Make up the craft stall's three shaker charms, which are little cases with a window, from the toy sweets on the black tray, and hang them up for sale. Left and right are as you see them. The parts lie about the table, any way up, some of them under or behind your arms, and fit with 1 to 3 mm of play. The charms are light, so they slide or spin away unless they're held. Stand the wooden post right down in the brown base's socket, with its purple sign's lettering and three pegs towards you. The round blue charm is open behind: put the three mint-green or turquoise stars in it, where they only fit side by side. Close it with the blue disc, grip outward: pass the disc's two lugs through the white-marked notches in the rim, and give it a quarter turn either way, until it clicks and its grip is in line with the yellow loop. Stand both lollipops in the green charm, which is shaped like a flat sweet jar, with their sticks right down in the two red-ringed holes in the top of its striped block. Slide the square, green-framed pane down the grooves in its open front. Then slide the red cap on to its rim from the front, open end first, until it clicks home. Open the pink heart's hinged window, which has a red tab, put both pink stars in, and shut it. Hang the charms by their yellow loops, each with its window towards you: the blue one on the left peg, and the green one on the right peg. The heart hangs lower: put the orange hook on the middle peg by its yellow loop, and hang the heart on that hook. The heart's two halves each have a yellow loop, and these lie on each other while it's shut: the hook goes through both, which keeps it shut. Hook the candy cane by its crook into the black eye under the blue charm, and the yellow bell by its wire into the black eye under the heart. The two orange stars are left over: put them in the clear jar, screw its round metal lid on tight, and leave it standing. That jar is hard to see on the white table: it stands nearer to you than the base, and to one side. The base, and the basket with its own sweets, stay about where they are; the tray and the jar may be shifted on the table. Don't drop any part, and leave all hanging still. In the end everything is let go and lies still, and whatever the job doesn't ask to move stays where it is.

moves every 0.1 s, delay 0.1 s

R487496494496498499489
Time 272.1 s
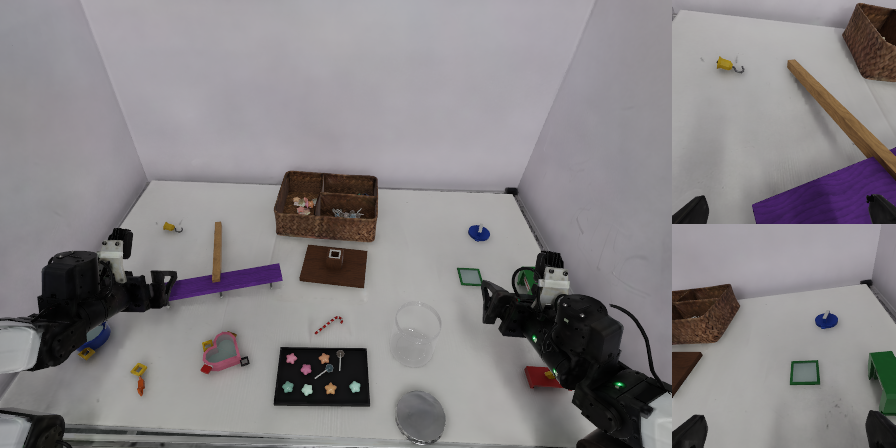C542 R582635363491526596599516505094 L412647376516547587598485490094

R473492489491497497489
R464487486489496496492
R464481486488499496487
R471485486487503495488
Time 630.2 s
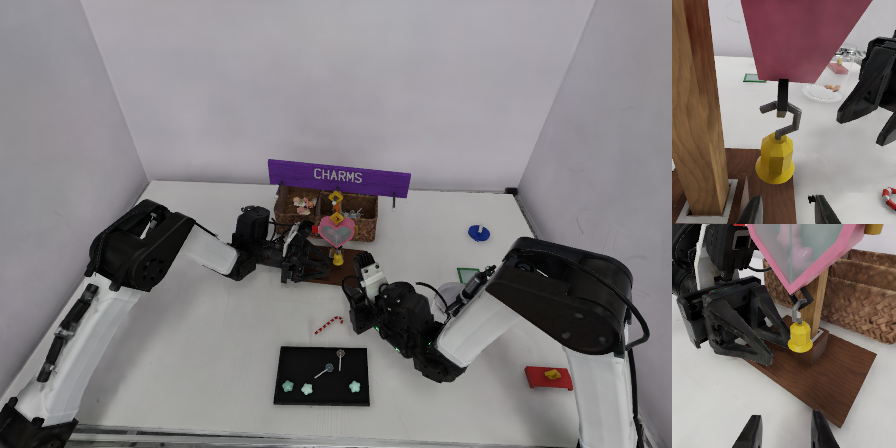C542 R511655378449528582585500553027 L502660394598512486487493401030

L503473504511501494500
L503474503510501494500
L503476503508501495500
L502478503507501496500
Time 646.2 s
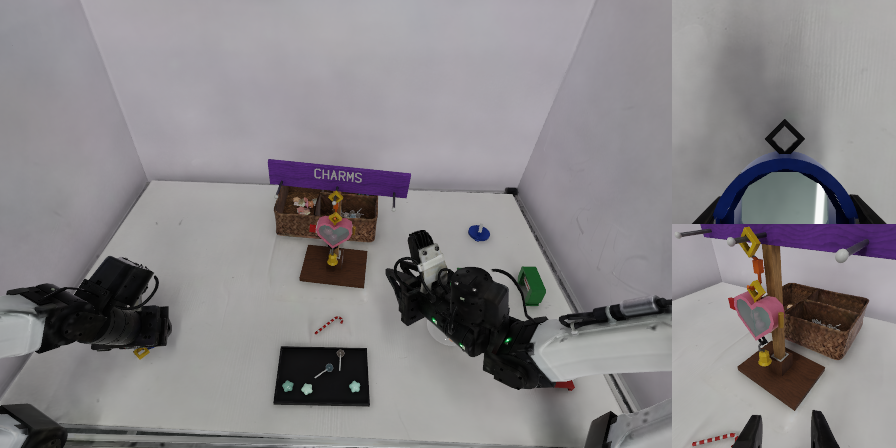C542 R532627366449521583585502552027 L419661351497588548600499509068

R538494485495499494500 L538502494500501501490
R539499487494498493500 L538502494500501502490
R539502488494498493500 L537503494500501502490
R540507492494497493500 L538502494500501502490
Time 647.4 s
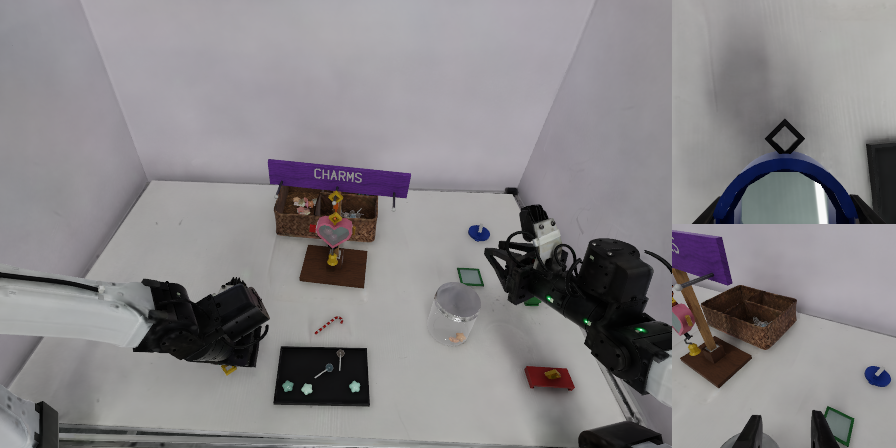C542 R573618370456525587589500545027 L460661345507588547600497491068

R511513502498490500500 L536505493502505504490
R499506498500490500500 L535505493502505505490
R490499495502491500500 L535505493502505505490
R490495495503493500500 L536505494502505505490
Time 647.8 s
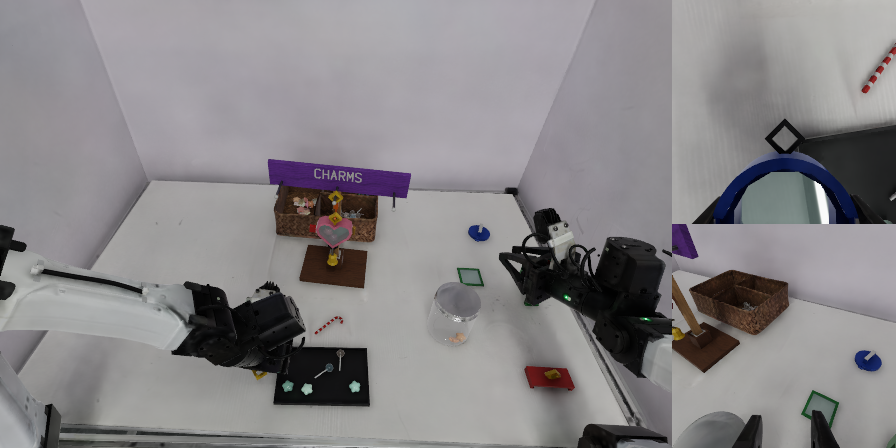C542 R580623372453529583588502548027 L477660343511587547599497484068

R493496497503495500500 L536506493502506505490
R494497498502496500500 L534507493502506505490
R496498498502497500500 L535507493502506505490
R497500498 L535507493503507506490
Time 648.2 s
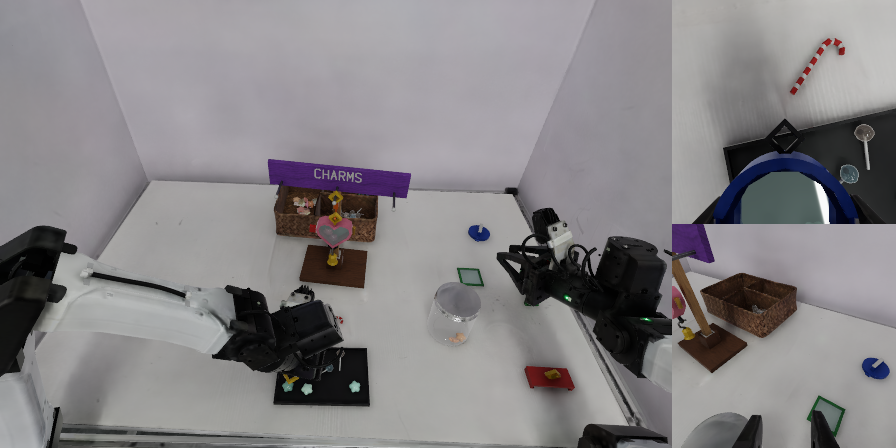C542 R578622371450528582586501551027 L491660341515587547597496477068

R498501499 L535507493503507506490
R499502499 L535507493503507506490
R500503499 L535508492503508506490
R501503500 L534508493503508506490
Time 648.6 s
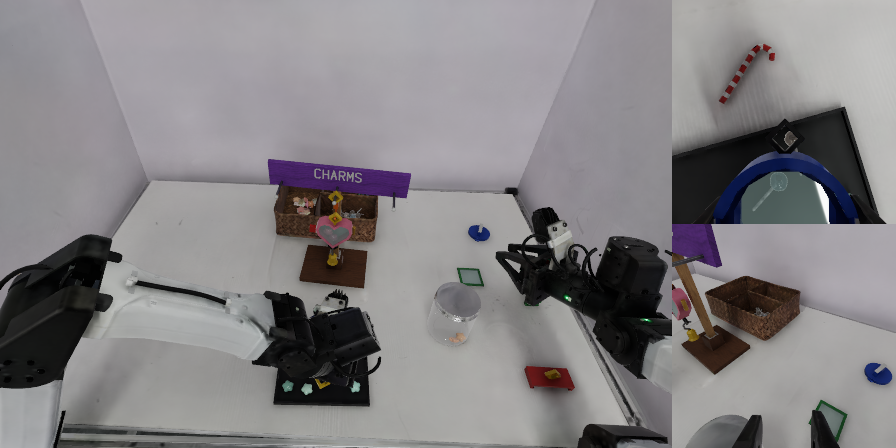C542 R578621371449527582585501552027 L506660339519586547596495472068

R501502500 L535509493504509507490
L535509492504509507490
L534509492504509507490
L534510492504510507490
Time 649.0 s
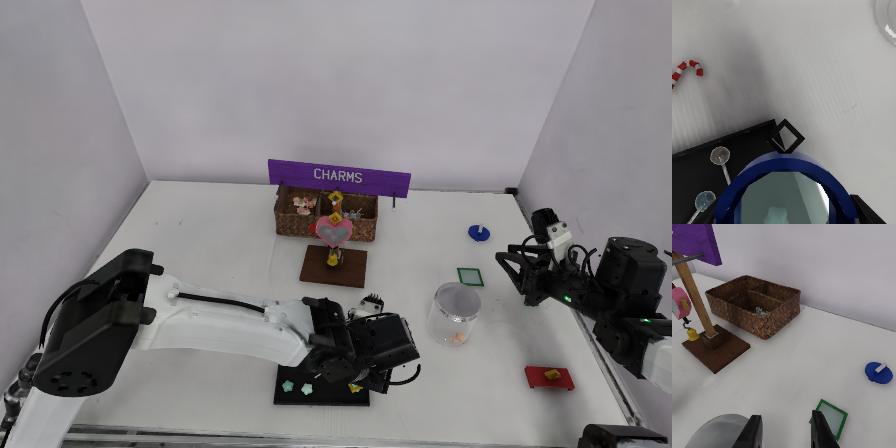C542 R578621371449527582585501552027 L521659338523585547593494465068

L534510492504510507490
L534510493504510507490
L533512492504510507490
L529514492504509507490
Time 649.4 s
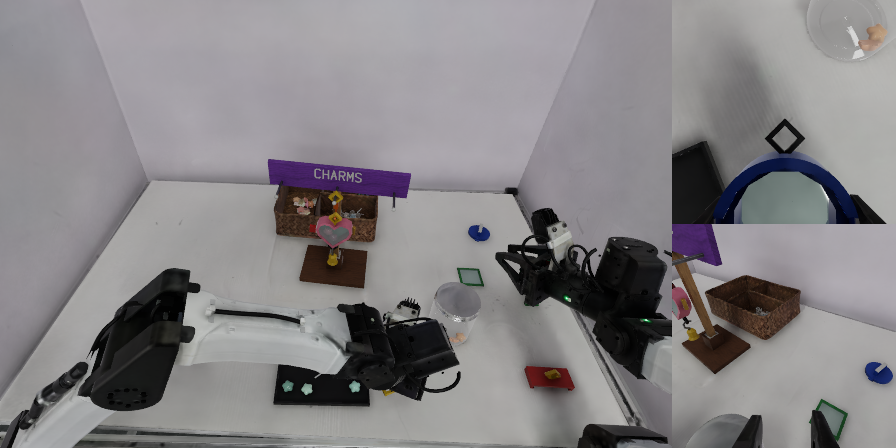C542 R578621371449527582585501552027 L535659336528584547590493458068

L524516492504508507490
L514516493503507508490
L505521495503506508490
L498525497503504508490
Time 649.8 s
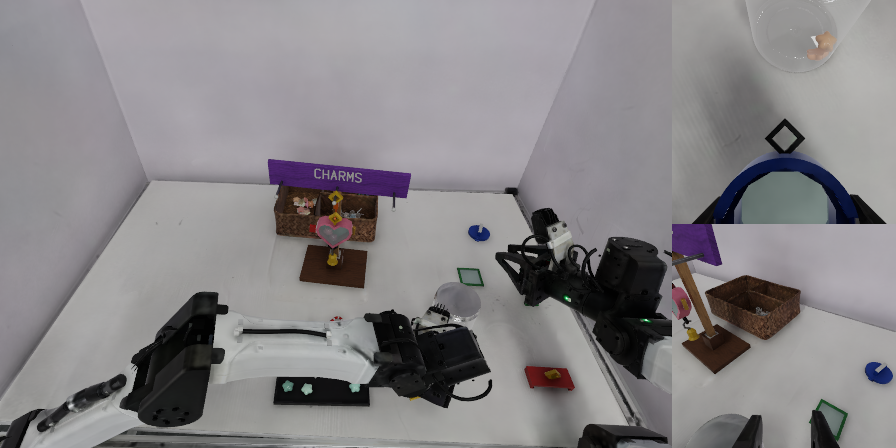C542 R578621371449527582585501552027 L544660335530583546588494453068

L497526498502503507490
L498526498502503506490
L499524498502503505490
L499521498503503504490
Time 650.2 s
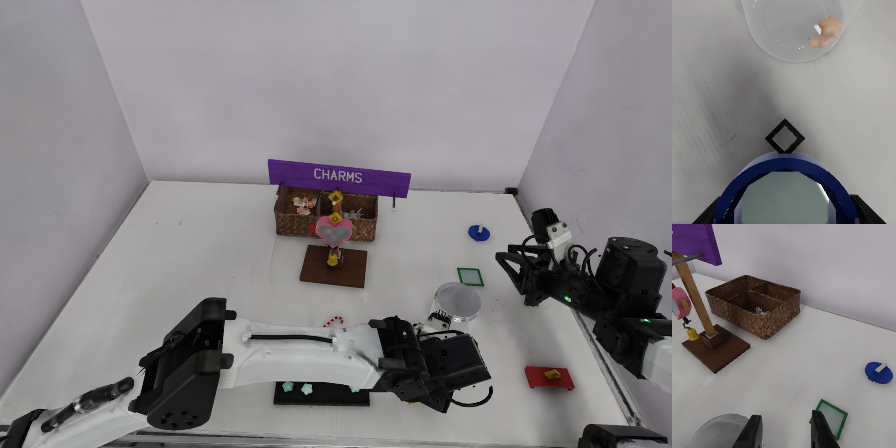C542 R578622371449527582585501552027 L543664334528584546588497452068

L500520498503503503490
L500522498503503503490
L498526498502502505490
L495527498502502506490
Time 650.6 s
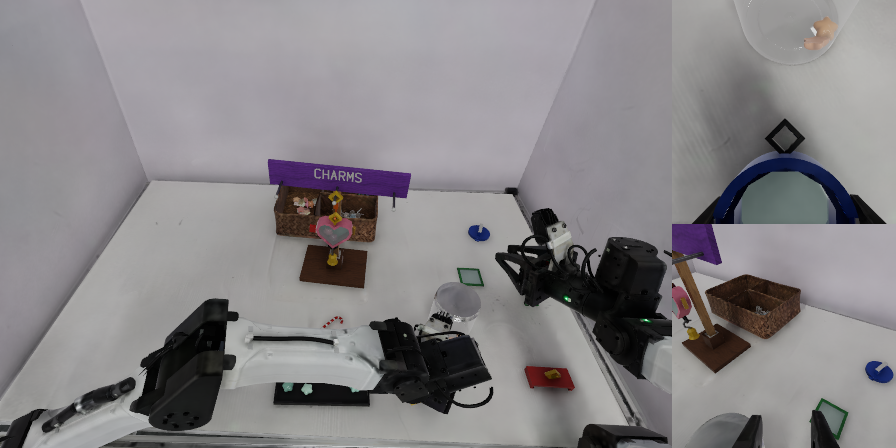C542 R578622371449527582585501552027 L545664335530583546587495452068

L494526497502502506490
L495521498502502505490
L496517498502502504490
L495517498502502505490
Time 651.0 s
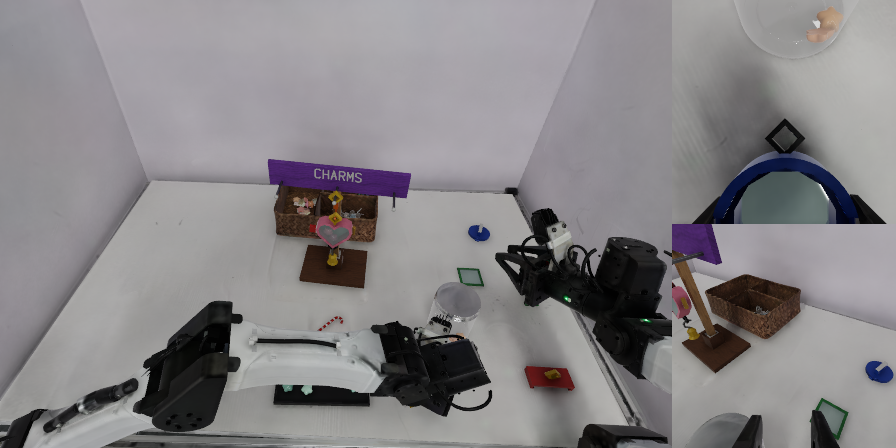C542 R578622371449527582585501552027 L544666335529584546588496452068

L495518498502502505490
L495517498502502505490
L495515498502502504490
L497510499501501503490
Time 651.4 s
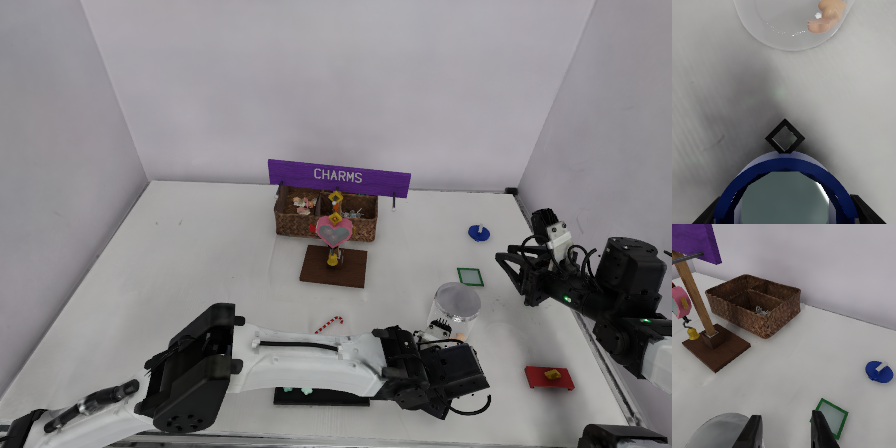C542 R578622371449527582585501552027 L543670334527584547587500450068

L499502501
hold
hold
L499501501500500500517
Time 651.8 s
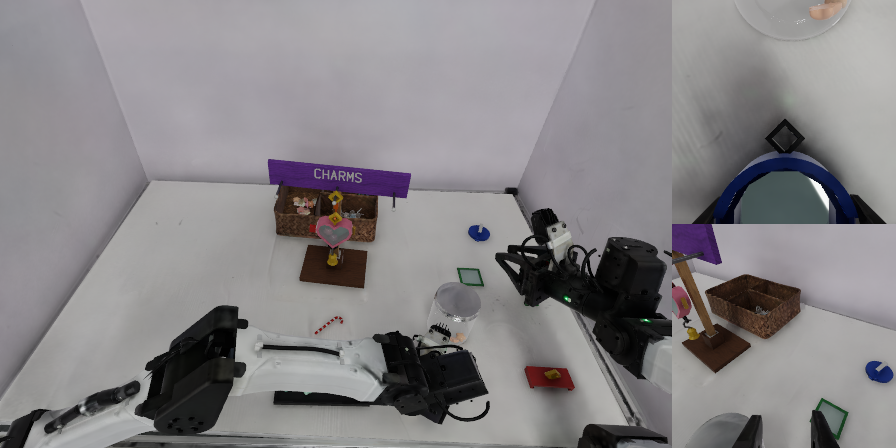C542 R578622371449527582585501552027 L543670334527584547586501450068

L499501501500500500517
L499501501500500500514
hold
hold
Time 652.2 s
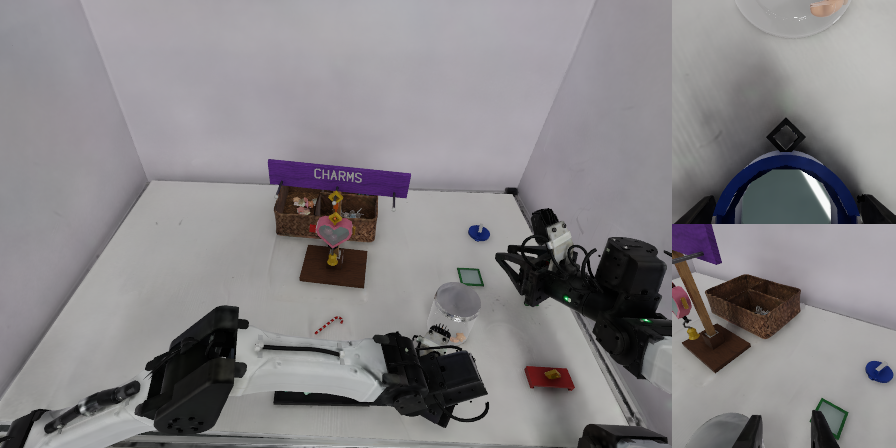C542 R578622371449527582585501552027 L543671334527584547586501450084

hold
hold
hold
hold
hold
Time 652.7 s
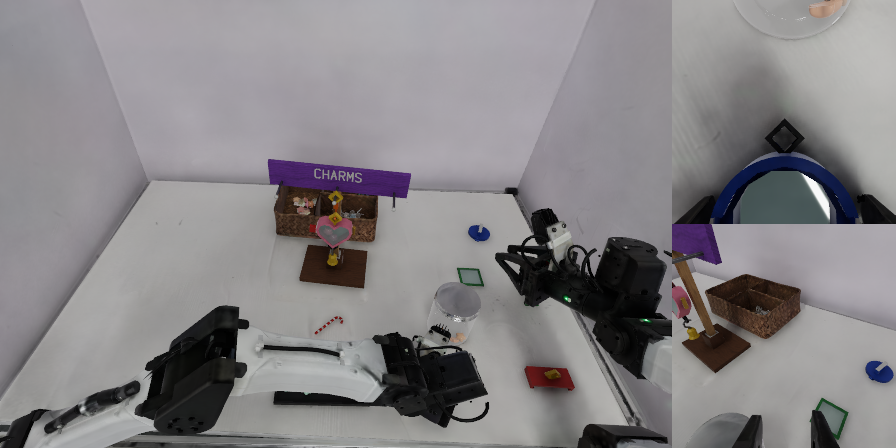C542 R578622371449527582585501552027 L543671334527584547586500450084

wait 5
L497491496
L495483493
L492472489
L490462486
R487503492495500498500 L482457488499499501500
R475505484491500495500 L477453493499497499500
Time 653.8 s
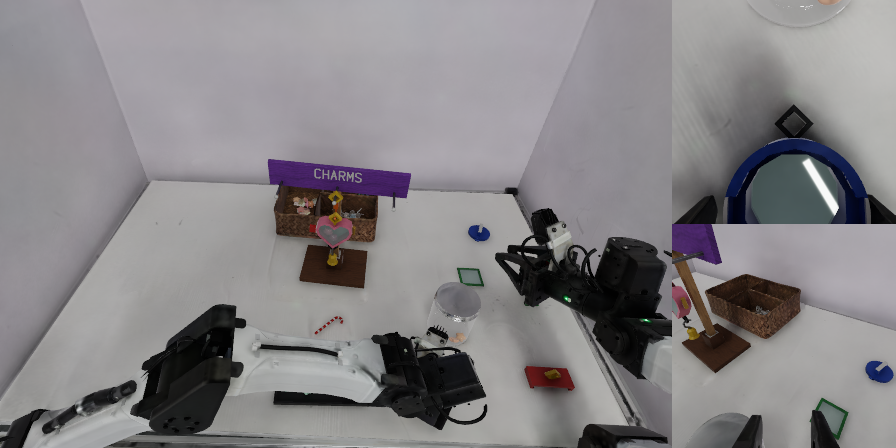C542 R578622371449528582585501552027 L541670332524585547586504449084

R465505478488500493500 L472454499499496499500
R468502478487503493500 L467458505498495498500
R475502482486507492500 L464464508498495499500
R479506483485509492500 L459470510497495500500
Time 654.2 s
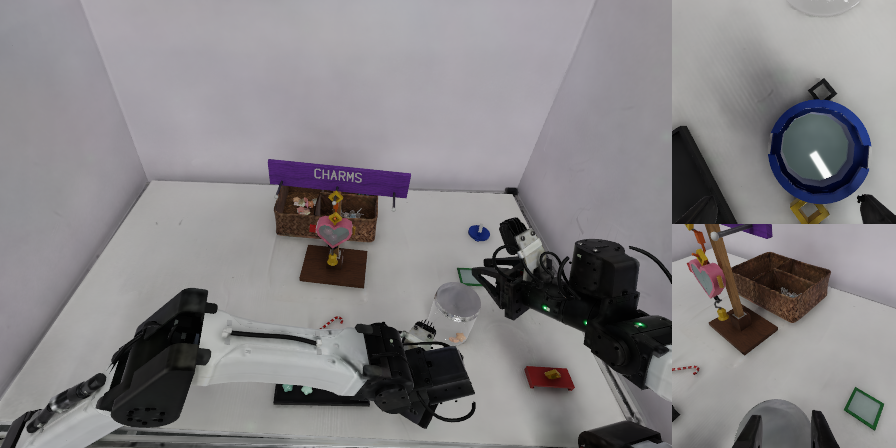C542 R565624363446539575581501558027 L531662330520587546586508449084

R489505489488510494500 L472474510498495497500
R490507490489510494500 L473475510497496497500
R487507489489510493500 L472475508497497497500
R479506485488509493500 L466475507496497497500
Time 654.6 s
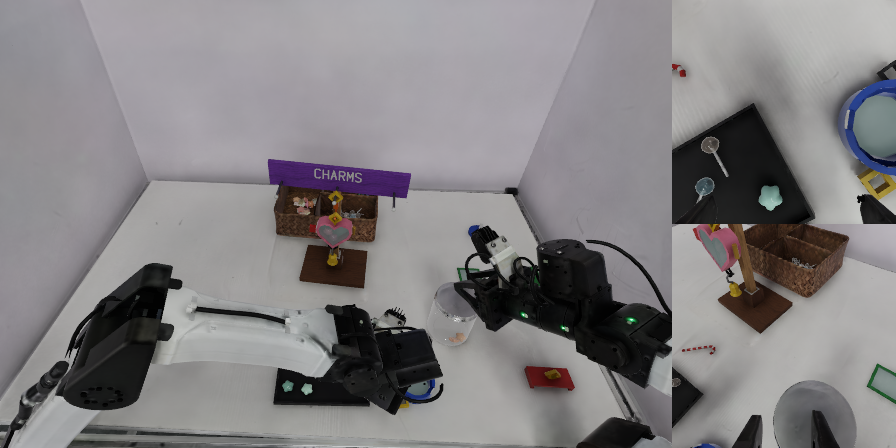C542 R557629357453555569583501555027 L516659333512588545587512453084

R482500488491507495500 L476475507497497496500
R486502490492509496500 L477473508497498495500
R486504490491510495500 L476475507496498496500
R479507487490509494500 L465479507495499498500
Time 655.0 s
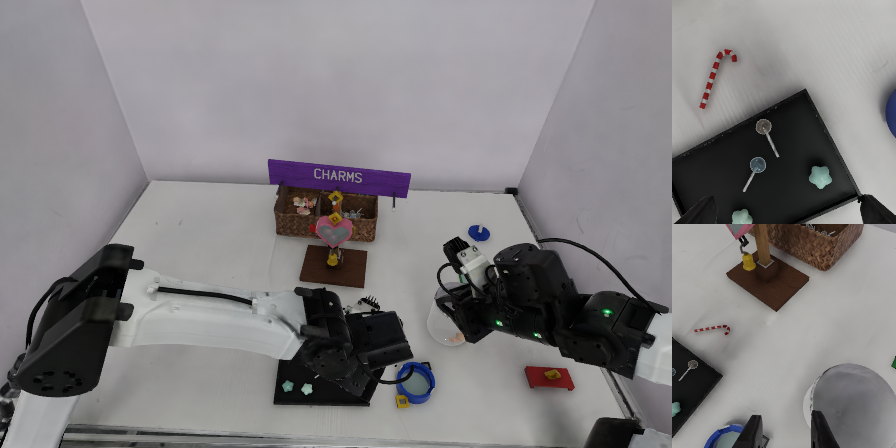C542 R549632351459565563584501554027 L505655336509590543589512455084

R481503489492507496500 L474479506496499497500
R484505490492508497500 L472479506496499497500
R484506489492508496500 L471480506496499497500
R477509486491507495500 L463482506496499499500
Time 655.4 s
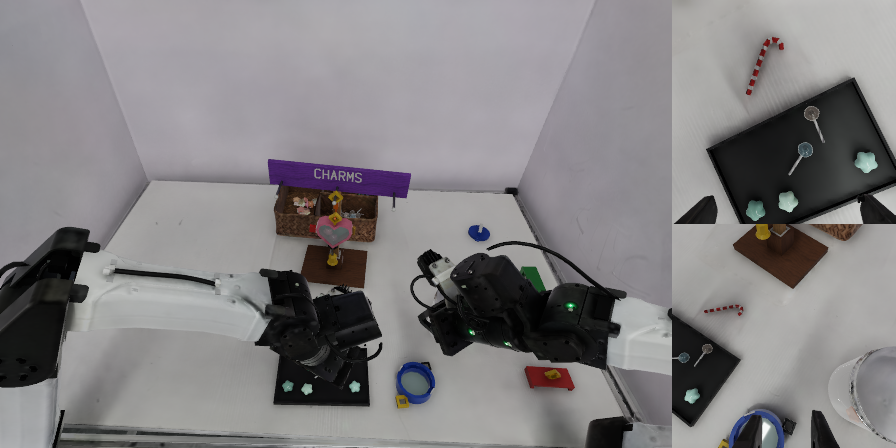C542 R542636346464574557585501553027 L496652338508591541590512457084

R480506488493506497500 L472482506497499498500
R482508489493507497500 L472481506497500498500
R482509489492507497500 L469483505496500498500
R476511487491506495500 L460485505495500499500
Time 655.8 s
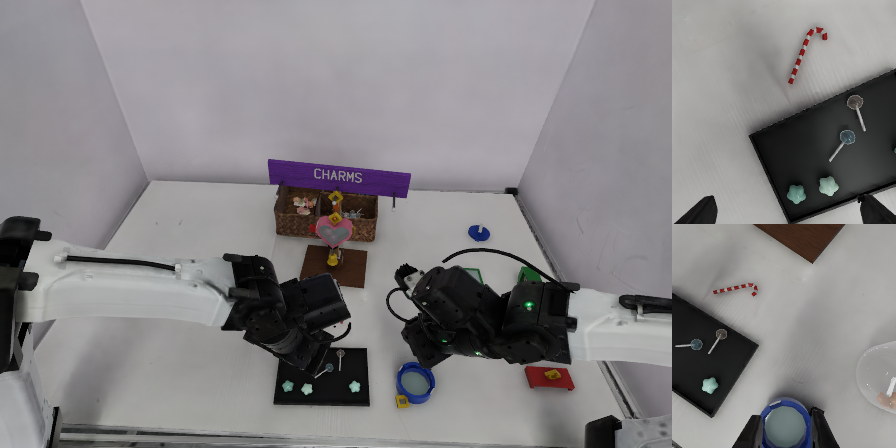C542 R534642341470582550586501551027 L483649340506592539590512458084

R480509489493505496500 L468484505496500499500
R482510488493505496500 L470483504496500498500
R481511487492505496500 L469485504495501499500
R475514484491505496500 L460487504494500500500
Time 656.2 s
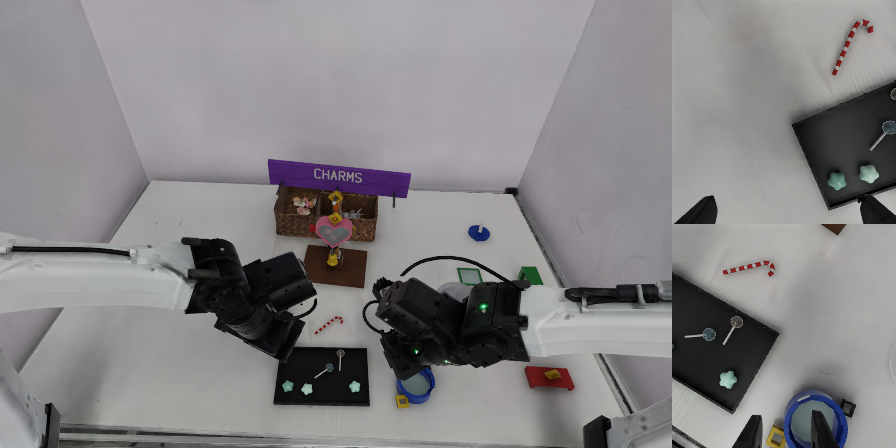C542 R527647337476587543587500549027 L472646343505593536591511460084

R480512487492504497500 L467488504495500499500
R481513485491504496500 L468487503496501499500
R480513484490504496500 L468487502496502499500
R473516481489504496500 L461488503495501499500
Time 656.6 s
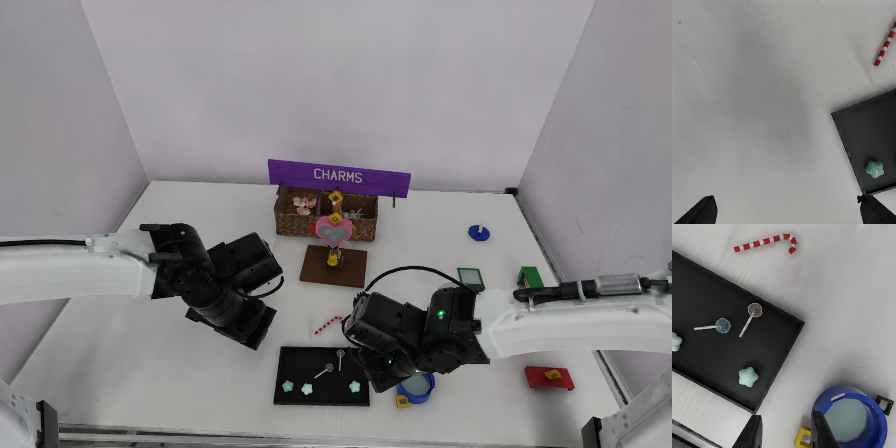C542 R520653333482591536588499547027 L460643346504594534592510462084

R480514482491503496500 L468488503496501499500
R491508487493503497500 L468488502496501498500
R498499493496503499500 L469489501496502498500
R500494497 L462489502495502498500
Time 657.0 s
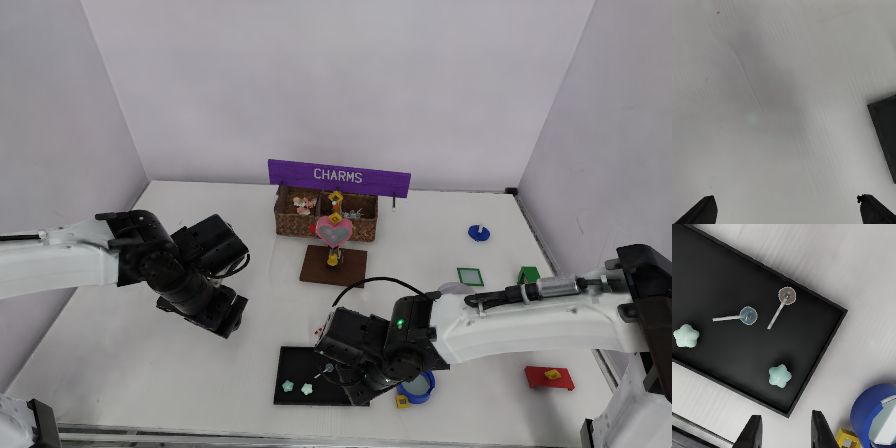C542 R515658329485594530589499546027 L449641348503595532593509464084

R499494498 L469489502496502498500
R499494499 L470488502496503498500
R499494499 L469490501496503498500
R499495499 L463490502495503498500
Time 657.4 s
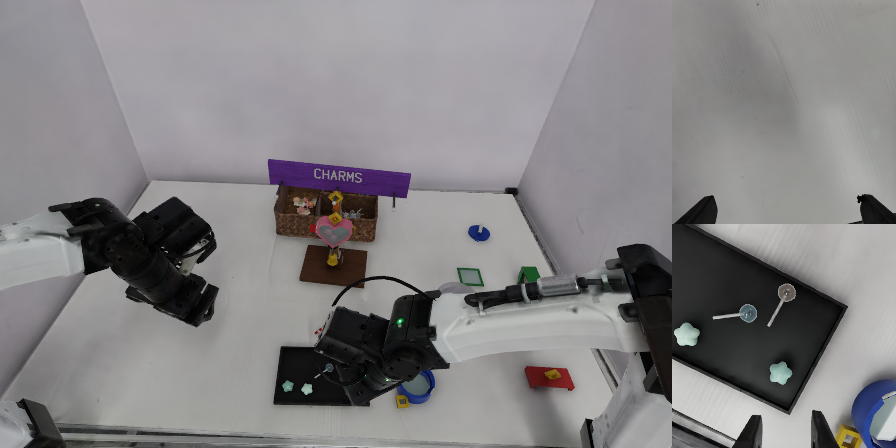C542 R515657329485594530589500545027 L437638351504595530594507466084

R501497499 L470491501496503498500
L472490500496504497500
L471490501496505497500
L467489502497504496500
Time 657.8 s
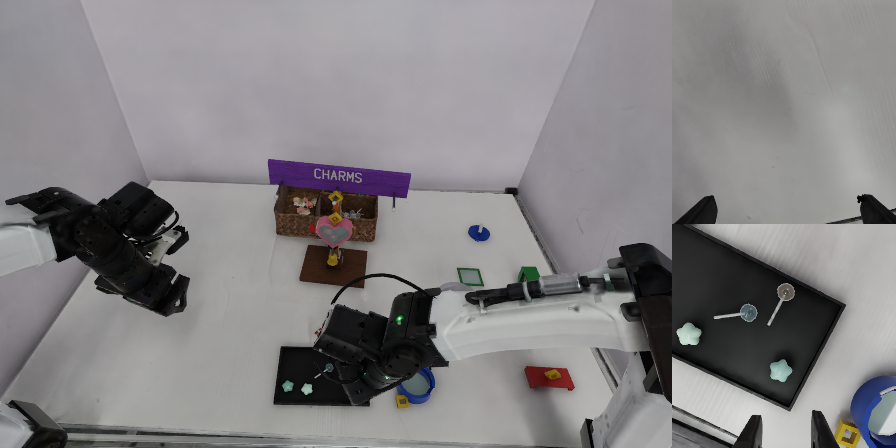C542 R516657328486595529589499545027 L425636352503596527594506467084

R498499500 L472488502498503496500
R498499500 L480488501499505496500
R498499500 L486488502499506496500
L487487503500505495500
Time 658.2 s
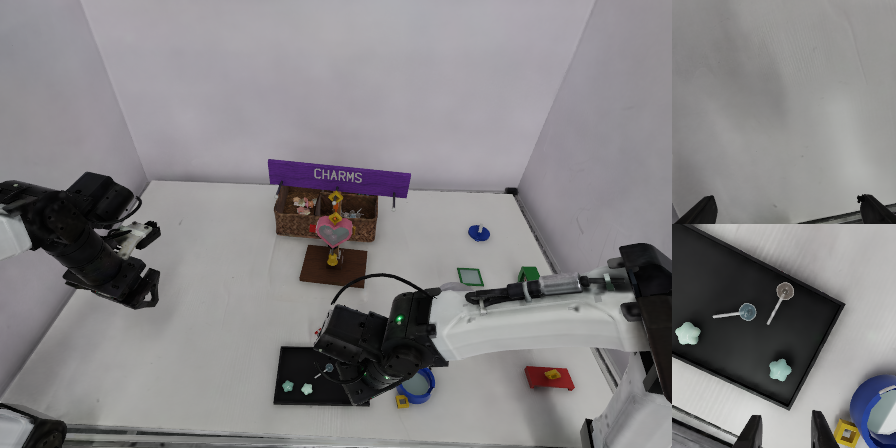C542 R516657328486595529589499545027 L414635353503597524595505468084

L489486505501504495500
L493484506502504495500
L497483507502504495500
L499483507503503495500
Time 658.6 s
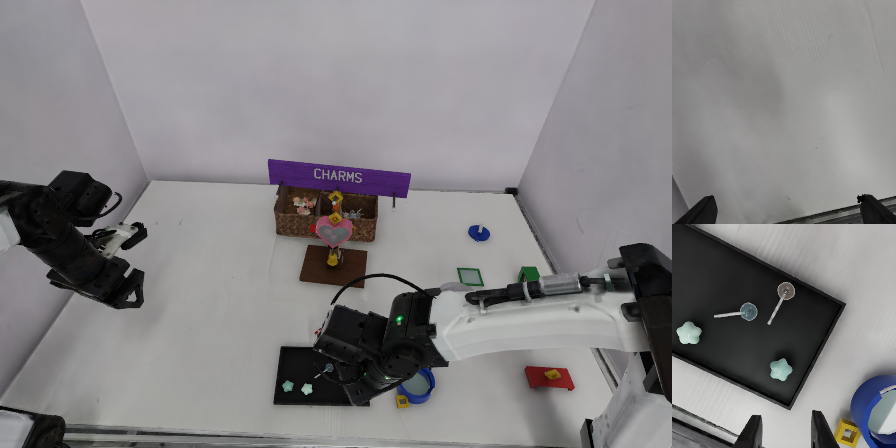C542 R516657328486595529589499545027 L408635353503597522595504468084

L499483508503502495500
L499484508503502495500
L498484508503502495500
L501484509503502495500
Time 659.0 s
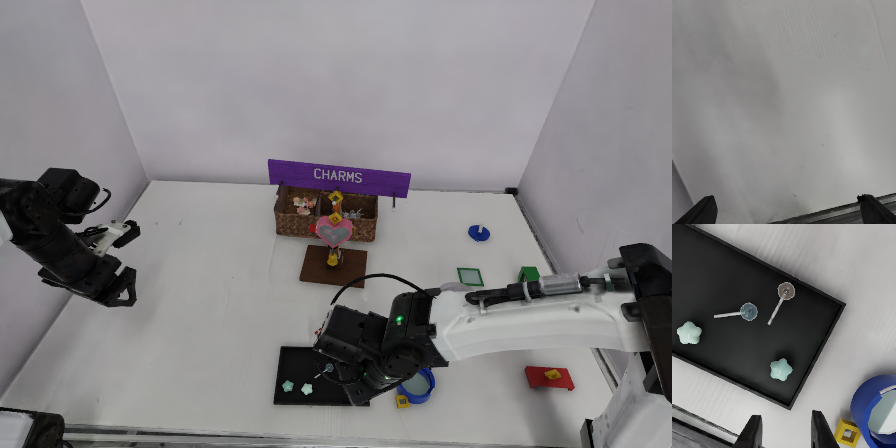C542 R516657328486595529589499545027 L405634353504597522595503468084

L504485508503502496500
L506486508503502496500
L507487507503501496500
L507487507503501496500
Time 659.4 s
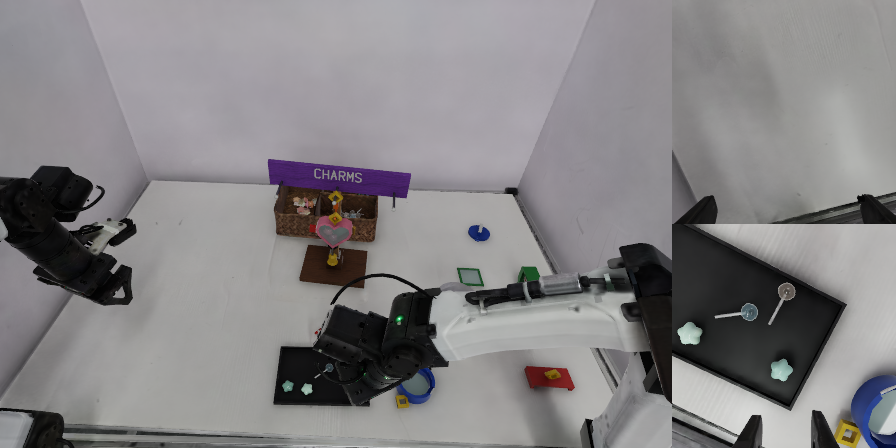C542 R515657328486595529589499545027 L405634353505597522594503467084

L507487507503501496500
L506489507502501496500
L504494504501501497500
L503499501
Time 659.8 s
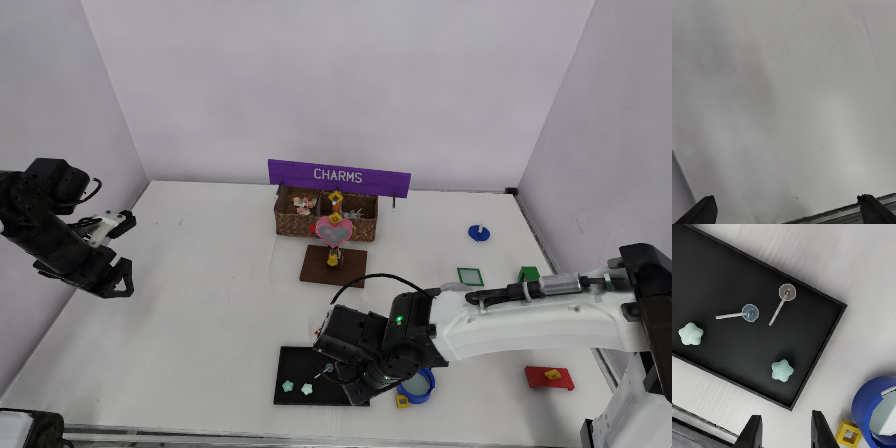C542 R515657328486595529589500545027 L406631355508596525594501466084

hold
hold
hold
hold
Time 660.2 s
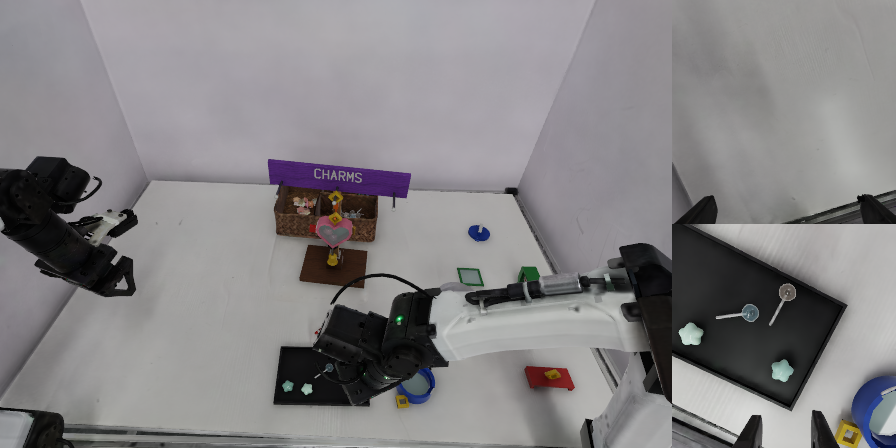C542 R515657328486595529589500545027 L407631355509597525594500466084

R500510503
R499519506
R500520506
R503528505
R507533504499500496500
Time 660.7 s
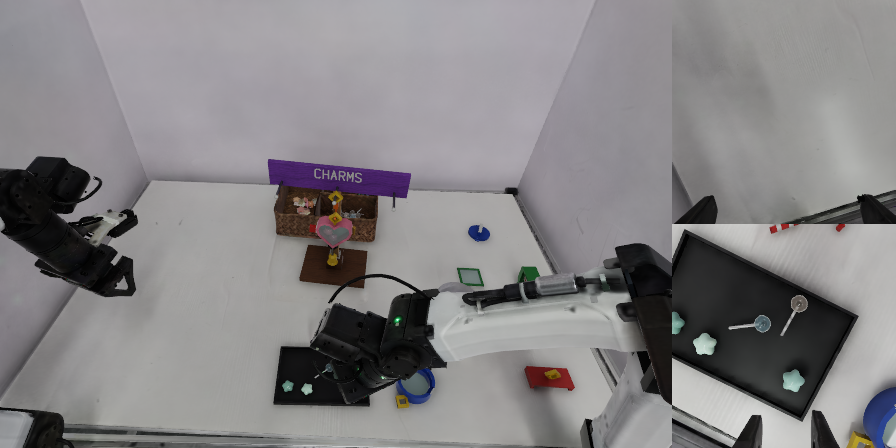C542 R512658329482594530589503545027 L407631355509597525594500466084

R508532503499500495500
R508530504499500495500
R508526504499500496500
R509525504499500496500
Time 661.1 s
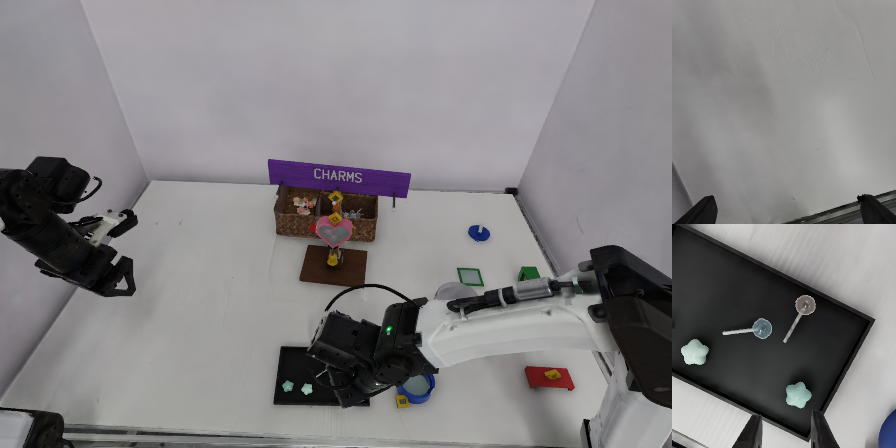C542 R511663330482594530589503545027 L407631355509597525594500466084

R511522503499500495500
R512522503499500495500
R512523503499500495500
R512524503499500495500
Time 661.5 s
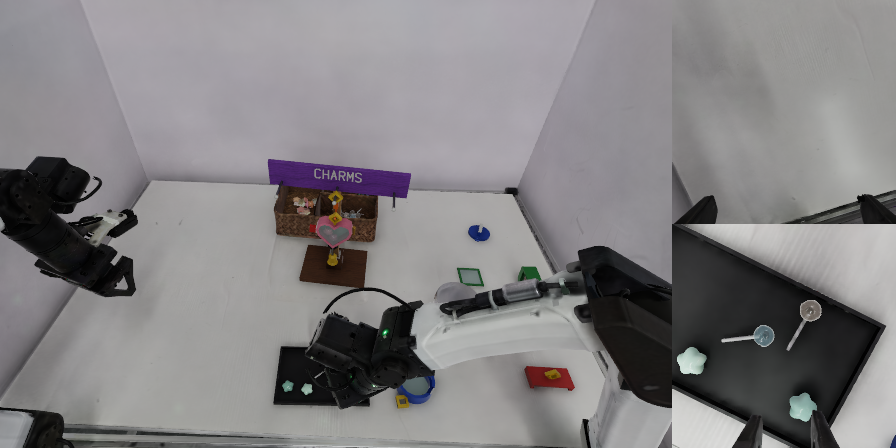C542 R510665330481593531589503545027 L407631355509597525594500466084

R512524503499500494500
R513521502499500494500
R513518502499500495500
R513516502499500495500
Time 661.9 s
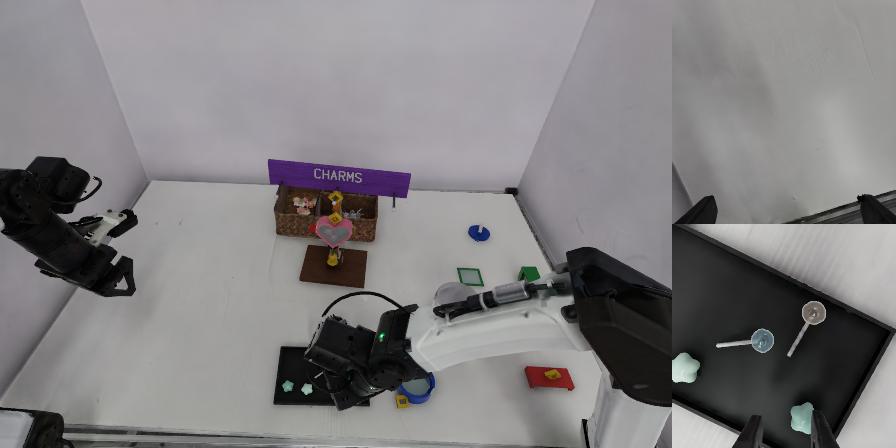C542 R510667331482593531589503545027 L407631355509597525594500466084

R514515502499500495500
R515516501498500494500
R515516501498500494500
R513514501499500495500
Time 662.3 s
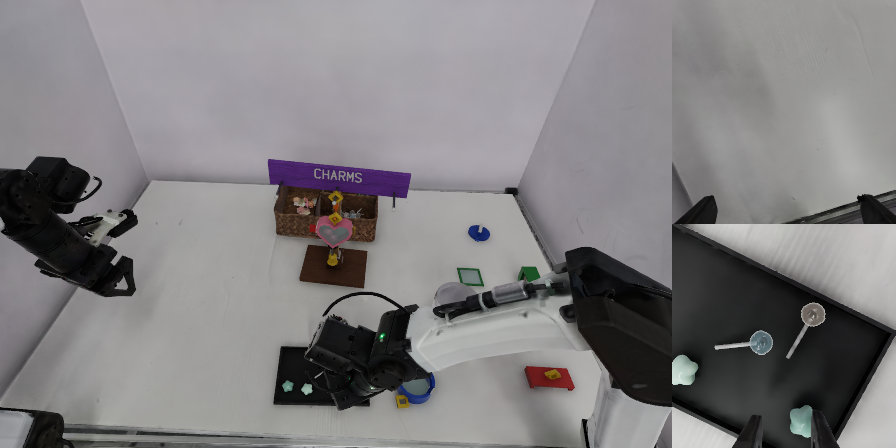C542 R511668331482594531590502544027 L407631355509597525594500466084

R510511499499499496500
R510510498499500496500
R510510498498500496500
R510510498498500496500
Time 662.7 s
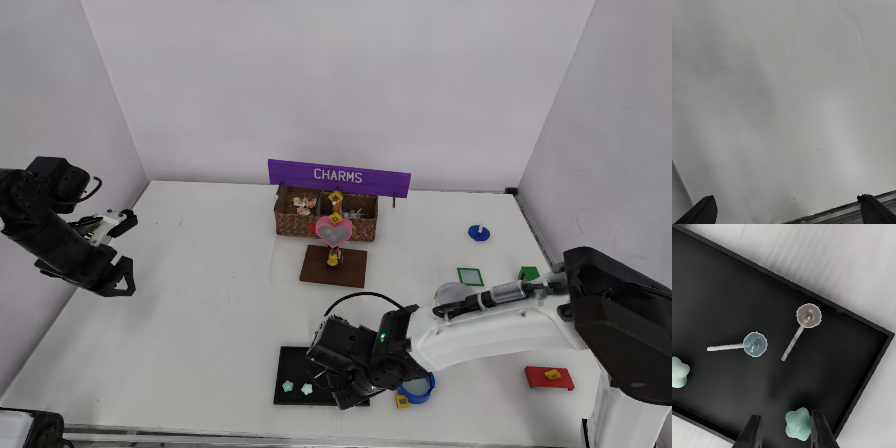C542 R510668331482593531589502545027 L407631355509597525594500466084

R510510498498500496500
R510510498498501496500
R510510498498501496500
R510510498498501496500
R510510498498501496500
R510510498498501496500
R510510498498501496500
R510510498498501496500
R510510498498501496500
R510510498498501496500
R510510498498501496500
R510510498498501496500
R510510498498501496500
R510510498498501496500
R510510498498501496500
R510510498498501496500
R510512498498501496500
R510513498498501496500
R510513498498501496500
R510513498498501496500
R510513498498501496500
R510513498498501496500
R510513498498501496500
R510513498498501496500
R510513498498501496500
R510513498498501496500
R510513498498501496500
R510513498498501496500
R510513498498501496500
R510513498498501496500
R510513498498501496500
R510513498498501496485
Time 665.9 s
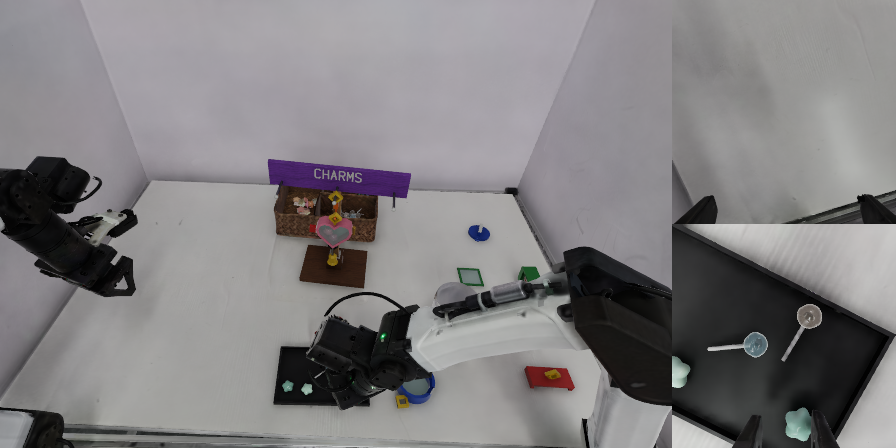C542 R510668332482593531589502546027 L407631355509596525594500466084

R510513498498501496485
R509513497498501496490
R507512495497500497500
R507512494496500497500
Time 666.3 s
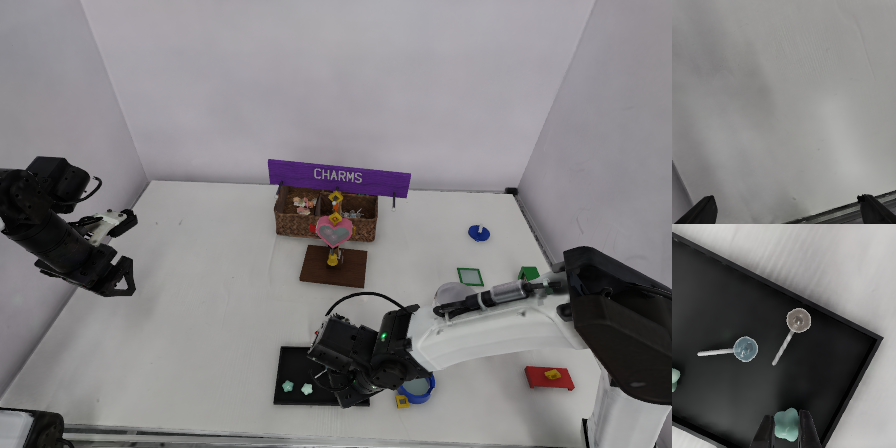C542 R511668333483593533589500545012 L407631355509596525594500466084

R506513494496500497500
R506498494496500497500
R506482494496500497500
R506483494496500497500
R505484494496500498500
R501485496
R497484497
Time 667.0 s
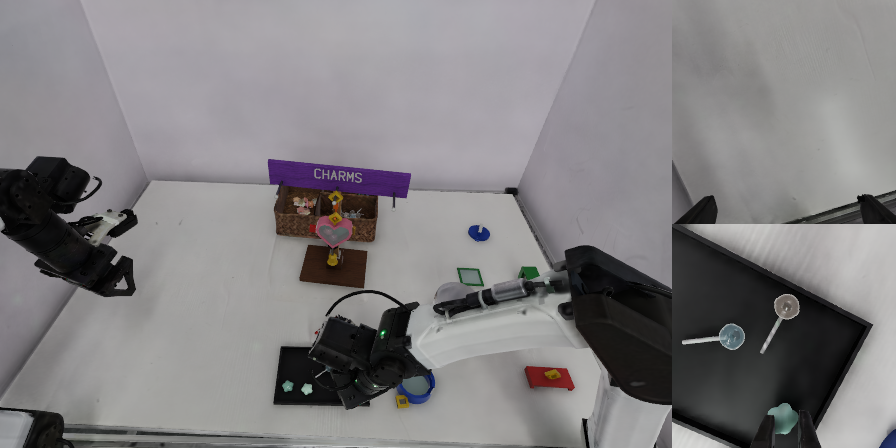C542 R514669332488595530589497545012 L407631355509596525594500466084

R495483500500500503500
R493482501501500504500
R492482501501500504500
R492484502501500504500
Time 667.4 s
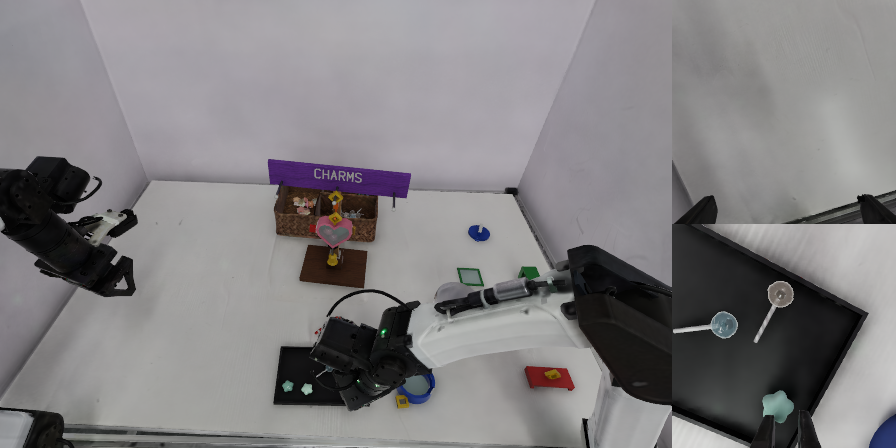C542 R515667331488595529589497545012 L407631355509596525594500466084

R494491501501500503500
R498499500
R501503499
R501503499
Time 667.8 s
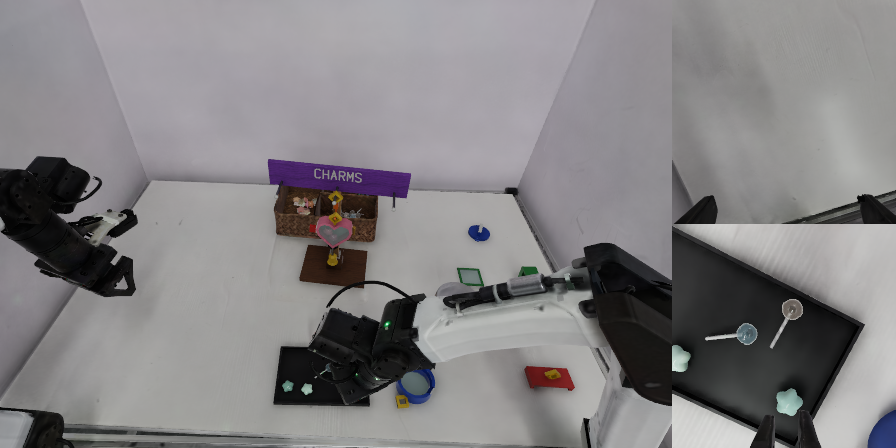C542 R513664331485594530589500545012 L407631355509596525594500466084

R501503499
R501503499
R501503499
R501503499
R501503500
R501503500
R501503500
R504487491500500499518
R507472484500499499518
R507472485500500500512
R503474490
